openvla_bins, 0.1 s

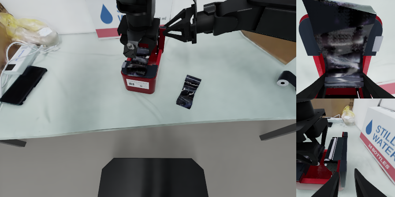R 61 -223 426, -92 1 39, 17 -88 44, 25. L -21 -154 421, 3 41 91, -98 -16 11, 53. Base. Camera 408, 0 -50 -87

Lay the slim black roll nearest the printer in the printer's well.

128 128 128 128 128 128 64 128 128 128 128 128 128 109 128 128 128
